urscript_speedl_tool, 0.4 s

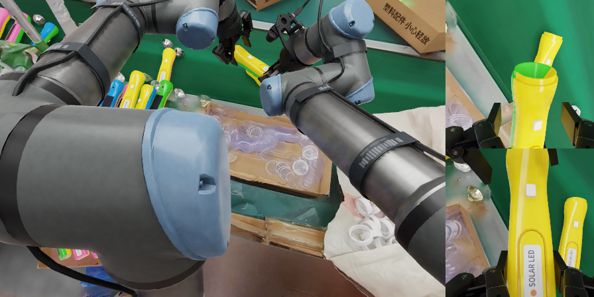R 136 592 523, -37 87 33, 67 0 74, 45. L 58 563 576, 35 93 14, 58 -33 75, 63. Camera 768, 1 90 43, 100 -1 0

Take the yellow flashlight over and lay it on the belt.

speedl(in_tool([-0.025, 0.104, -0.004, -0.01, 0.00, 0.01]), a=5) # right
rq_move(240) # right
speedl(in_tool([0.194, -0.053, -0.103, 0.01, 0.01, 0.03]), a=5) # left
rq_move(73) # left
